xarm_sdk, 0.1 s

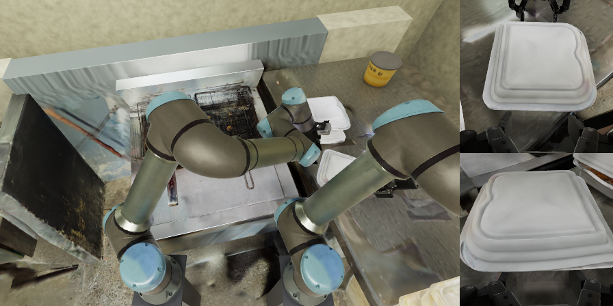R 364 -547 22, 27 65 -71, 92 -39 0, 69. L 451 -342 91, -20 -46 -87, -92 39 1, 69. Camera -150 -7 982, 57 2 -82, 1 -100 -1
right.set_servo_cartesian([364.2, -546.9, 22.3, -179.8, -44.6, 66.7])
right.set_gripper_position(665)
left.set_servo_cartesian([450.8, -341.8, 90.6, 179.5, -29.9, -112.8])
left.set_gripper_position(665)

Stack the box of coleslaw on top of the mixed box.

right.set_servo_cartesian([364.5, -546.7, 22.6, -179.8, -44.7, 66.7])
right.set_gripper_position(667)
left.set_servo_cartesian([451.6, -342.5, 85.7, 179.8, -30.6, -112.9])
